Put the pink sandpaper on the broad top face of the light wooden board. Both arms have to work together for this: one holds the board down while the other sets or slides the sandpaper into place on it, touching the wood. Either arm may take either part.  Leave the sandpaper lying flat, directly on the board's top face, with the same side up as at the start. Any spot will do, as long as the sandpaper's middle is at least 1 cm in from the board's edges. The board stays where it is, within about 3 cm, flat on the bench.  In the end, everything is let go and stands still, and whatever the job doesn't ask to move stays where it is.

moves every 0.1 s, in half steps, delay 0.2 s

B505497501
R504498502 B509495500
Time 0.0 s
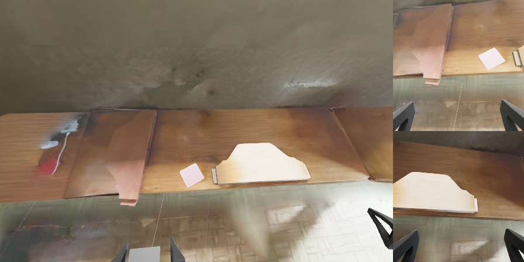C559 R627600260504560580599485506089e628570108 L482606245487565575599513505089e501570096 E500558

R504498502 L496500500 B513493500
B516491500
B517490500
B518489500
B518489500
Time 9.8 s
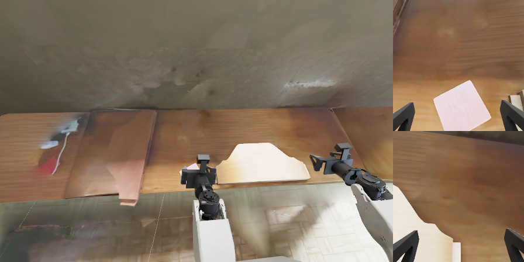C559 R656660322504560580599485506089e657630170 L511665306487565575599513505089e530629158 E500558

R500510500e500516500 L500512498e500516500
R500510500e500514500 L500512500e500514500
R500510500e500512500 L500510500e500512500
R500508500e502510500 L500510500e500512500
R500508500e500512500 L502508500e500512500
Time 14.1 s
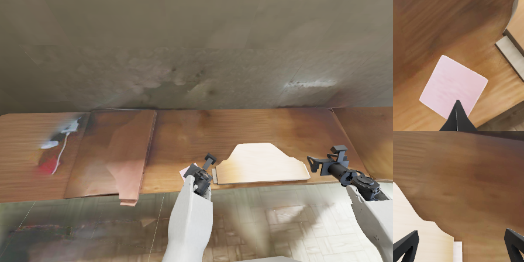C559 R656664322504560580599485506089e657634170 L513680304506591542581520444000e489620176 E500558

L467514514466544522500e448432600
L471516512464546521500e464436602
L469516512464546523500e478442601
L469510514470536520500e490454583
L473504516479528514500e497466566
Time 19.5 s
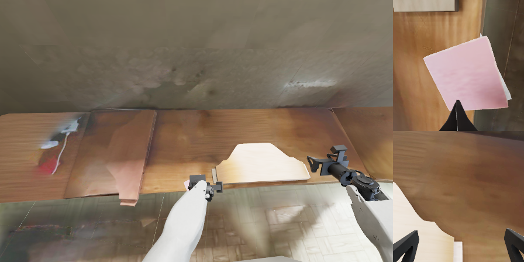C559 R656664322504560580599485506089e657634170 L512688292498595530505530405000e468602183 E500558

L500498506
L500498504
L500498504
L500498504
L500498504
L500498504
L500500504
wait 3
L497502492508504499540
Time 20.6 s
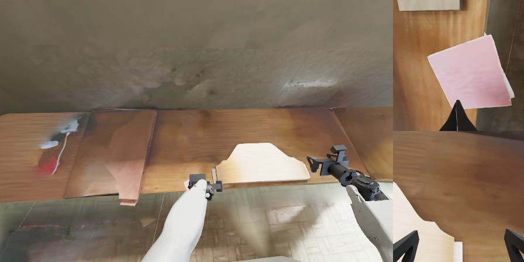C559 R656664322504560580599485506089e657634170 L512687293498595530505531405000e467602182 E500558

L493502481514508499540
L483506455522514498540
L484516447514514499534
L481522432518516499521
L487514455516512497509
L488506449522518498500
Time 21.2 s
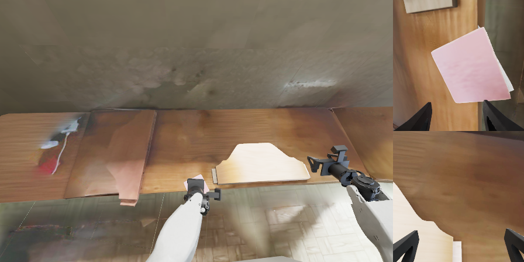C559 R656664322505560580599485506089e657634170 L510685289503589545497545411057e462599174 E500558

L485510453516514499500
L478514438522518500500
L485512453518514497500
L490526447526512496500
L487534453539512493500
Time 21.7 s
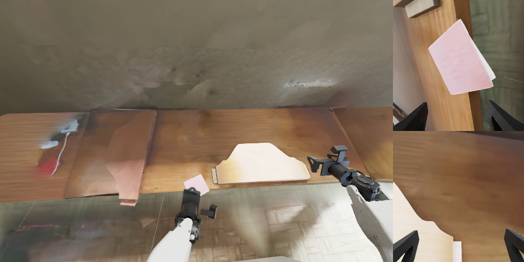C559 R656664322505560580599485506089e657634170 L507685281512578562486563424062e456593162 E500558

L491550455545508491500
L489572453543502489500
L500570470547498485500
L511566481547500483500
L514552503541500487500
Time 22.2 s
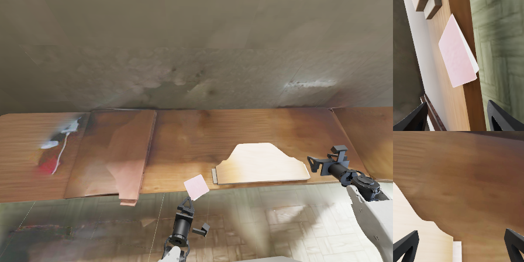C559 R656664322505560580599485506089e657634170 L504690274521546586487589456062e458595152 E500558

L516540523537498489500
L519520544535498489500
L520506560533498488500
L514502551521498494500
L511504539512498497500e549538518
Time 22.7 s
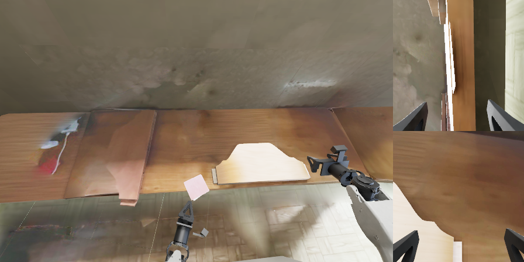C559 R656664322504560580599485506089e657634170 L506698276525511596497599490062e475611152 E500558

L506504521506500498500e536526503
L501510508
L513518489
L509514491
L502510494
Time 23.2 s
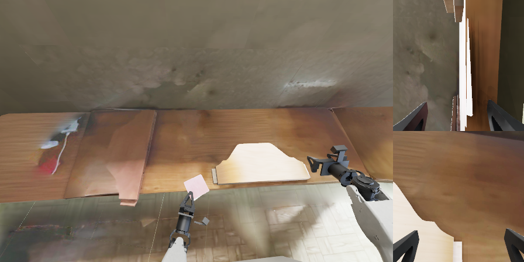C559 R656664322504560580599485506089e657634170 L508696285524501597499600500062e483618158 E500558

L502508496
L502508496
L502508496
L502508496
L502508496
L502508496
L502506496
L502506498
L500504498
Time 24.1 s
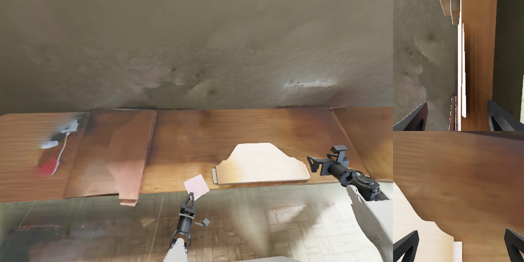C559 R656664322504560580599485506089e657634170 L508697285524501597499600499062e484618157 E500558

hold
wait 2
L506502498500500500460
L514502497500500500460
L510502497500500500460
L508502499500500500472
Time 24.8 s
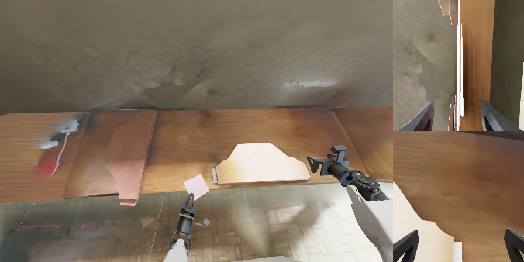C559 R656664322504560580599485506089e657634170 L508697284524502597499600499038e484618157 E500558

L504502500500500500488
L502502502500500500495
L502502502500500500495
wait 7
L502504500
L500504498
hold
L500504500
hold
R498506500500500500460 L500496500
R494508500498500502460 L500490498
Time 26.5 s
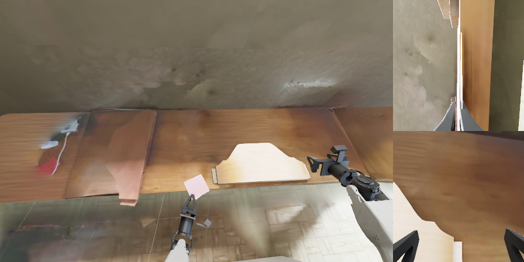C559 R656664322504560580599485506089e657634170 L510697284524502597499600499004e484618157 E500558

R486516499496498502460 L498466506
R480520500494498504460 L491450509
R474522502494496506461 L492436523e477488482
R468524502494496506477 L497432538e485492491
R470524502492498505500 L546454528502492500496
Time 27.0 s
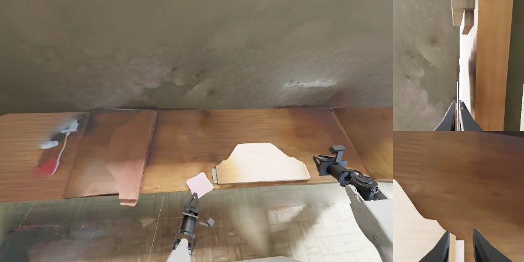C559 R655666322503562578599486507014e657634171 L512691286525503597500600497004e482617155 E500558

R470526502492498505500 L591480511500488500496
R470522504494496506500 L620496501498486498496
R470522502494496506500 L631502496498488496496
R472524500492498505500 L618500499498486496496
R472524502492498505500 L610498502498484498495
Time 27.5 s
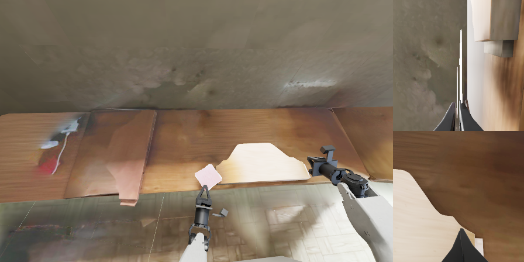C559 R648671322499567574599491510000e654634173 L526682291516503599498600497005e487619153 E500558

R468524504494496506500 L610496504500484498495
R470522504494496506500 L614496505500486498495
R472524502494498506500 L616502505498488498495
R470524500492498505500 L610502508500488498495
R468524502492496505500 L595504511502492498495
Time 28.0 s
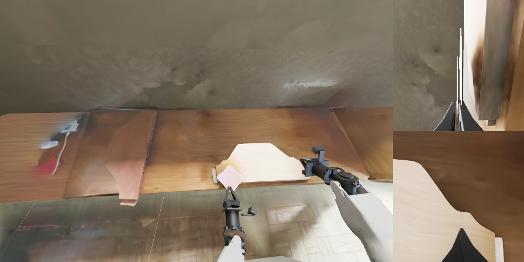C559 R642677322495571570599495513000e652634176 L554683290503506600499600494005e504628153 E500558

R468522502494496506500 L585514510
R482516503 L560514506
R486512501498500502500 L536512505
R490508501 L512504505
R492502501 L498504506
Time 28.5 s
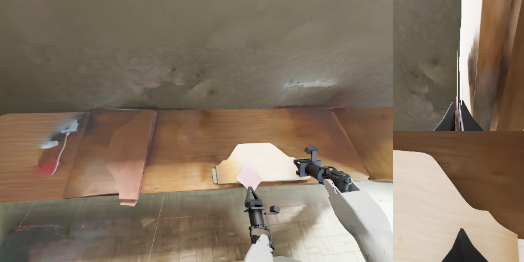C559 R637681322491575566599499515000e650634178 L576685291500507600501600493005e521632156 E500558

R496500502 L494502506
R496502502 L492502503
L492502501
L492502501
L494500504
L494502504
L494502502
L494502502
L494502502
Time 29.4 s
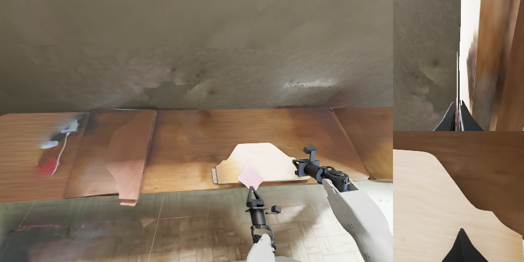C559 R636682322491575566599500515000e649634178 L577685291499506600500600494005e522633157 E500558

L496502502
L496502502
L496502502
L496502502
hold
L498504502
hold
hold
hold
L500504498
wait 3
R500508500500500500509 L500504500500502500509
R500514500
R498526500
R496534500
R496534498 L502504500
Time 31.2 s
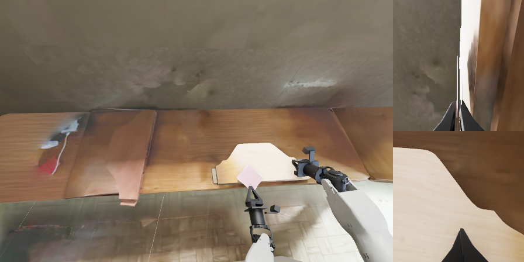C559 R636683322490575565599500515000e649634178 L576685291499506600500600494005e522633157 E500558

R498530498 L502508502
R500522500 L502516504
R500520502 L502524506
R500514502 L503528508
R502514500e512502505 L505526510e527508508
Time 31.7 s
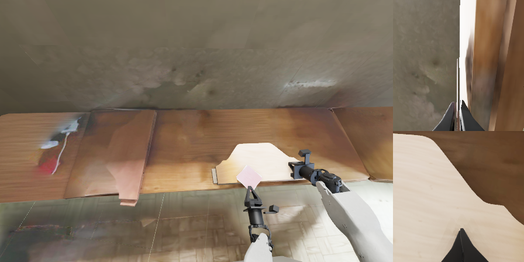C559 R635689322490575565599500515000e649634179 L575687292500506600499600494006e522633158 E500558

R502514496e514502501 L505518512
R500512496 L505512512
R506510496 L503510512
R506510496 L501508514
R506510496 L501508510
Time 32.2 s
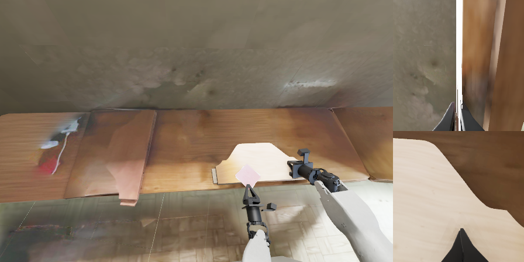C559 R634689323490574566599500515000e649634180 L575689294500504600499600496006e525633160 E500558

R506510496 L504508506
R504510496 L504510502
R504510496 L504510500
R504508496 L504510498
R504510496 L504510498
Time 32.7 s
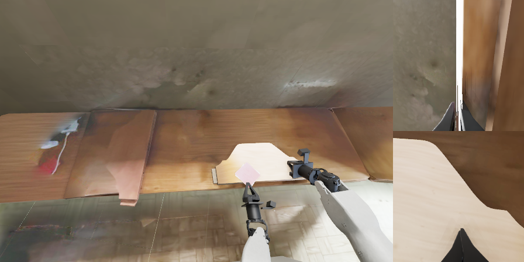C559 R634689323490574566599500515000e650634180 L575689296500504600499600496006e526633162 E500558

R504510496 L502510498
R504508496 L502508498
R502510496 L502508498
R504510496 L500506498
R504510496 L500506498
R504508496 L500506498
R504510496 L500506500
R504510496 L500506500
R504508496 L500504500
R504508496 L500504498
R504510496 L500504498
R502510496 L500504500
R504508496
R504510496 L500504500
R504510496498500500490 L500504498498498500540
R504508496 L500504498498498500540
R504510496 L502496500502500500531
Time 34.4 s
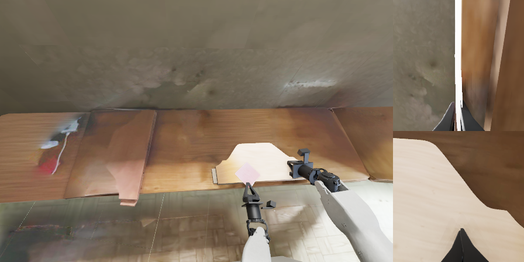C559 R634689323489574566599501515000e650634180 L575690297500506600500600494012e526633162 E500558

R504510496 L502494500504500500511
R504510496 L500494494
R504510496 L499494488
R504502494 L496496476
R504496494 L495496465
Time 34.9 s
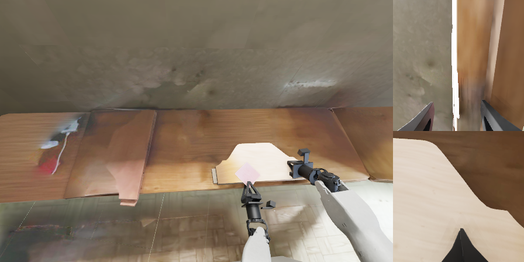C559 R634689323489574566599501515000e650634180 L575691296499507600500600493048e526633161 E500558

R505480490 L489500459
R503462492 L487502457
R503452492 L487500455
R500442498 L488498451
R500442498 L488498449
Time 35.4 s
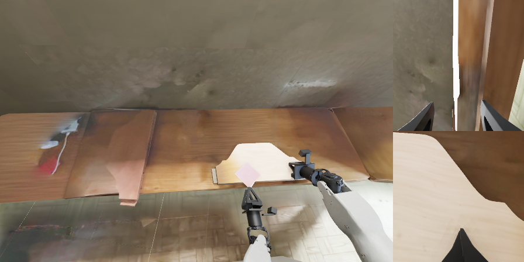C559 R635687320490576564599500516000e650634178 L574690289499507600501600493048e524633155 E500558

R502444496 L488500447
R502460496 L489500459
R502472498 L492498471
R500484500e512502499 L495496486
R502492500e512502499 L498494496
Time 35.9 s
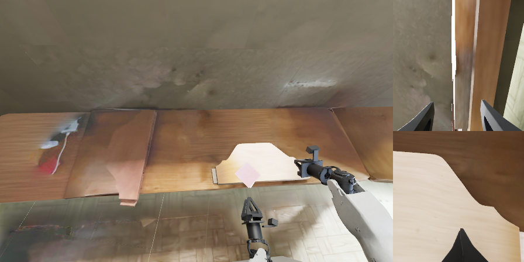C559 R634675320489576565599500516000e651634176 L572691278499507600501600493048e520632147 E500558

R506496500 L498494500
R500496502 L498494502
R498496502 L498494500
R498496502 L498494500
R498494502 L498494500
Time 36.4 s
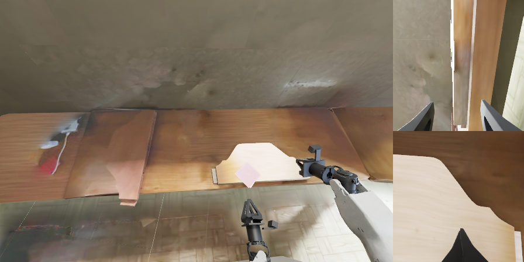C559 R635674320490575565599500515000e653634176 L572691277499507600501600493048e520631146 E500558

R498494502 L498494502
L498494502
hold
hold
hold
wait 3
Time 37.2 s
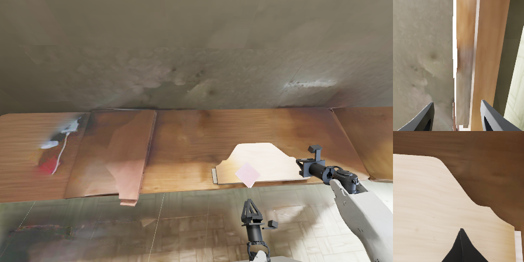C559 R635674319490576565599500515000e653634176 L572690277499506600500600494048e519631146 E500558

hold
hold
hold
hold
hold
